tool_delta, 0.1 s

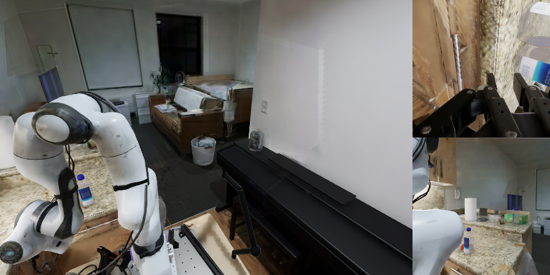R -615 724 649, -13 56 82, -28 -81 51, 27. Camera 757, 0 41 91, 100 0 0

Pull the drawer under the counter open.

R520460528492503503501
